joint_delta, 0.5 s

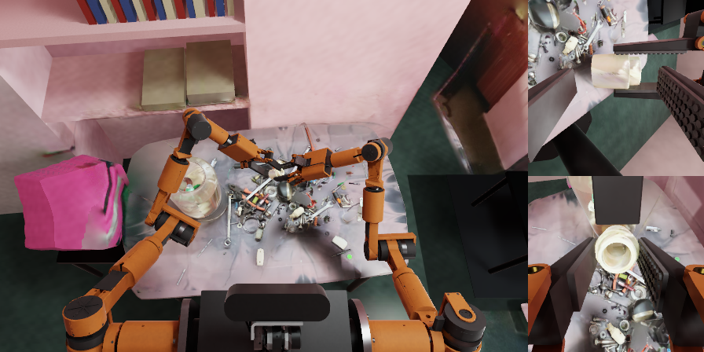R joints 144 -92 -91 -78 49 109 -50, 511 -34 346, 14 72 -68, 98 -18 0, 33. L joints -136 -104 115 -83 -51 105 -44, 516 -5 361, -11 -66 -74, -13 -73 67, 65. Camera -29 22 1453, 43 0 -90, 0 -100 0

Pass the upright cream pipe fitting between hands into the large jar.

R500500500500500500500467 L506522557512475441490498
